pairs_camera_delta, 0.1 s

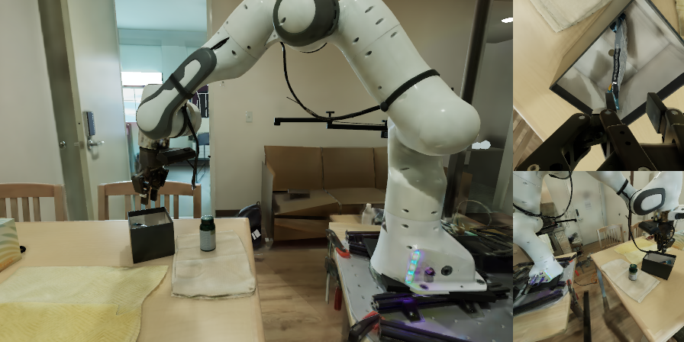R -334 87 848, -18 95 27, -33 20 -92, 35. Camera 443, 1 -98 -22

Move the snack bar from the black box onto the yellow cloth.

position x=+0 y=+7 z=+2 rotation rx=+0.1 ry=-0.1 rz=+0.5 grip=+1
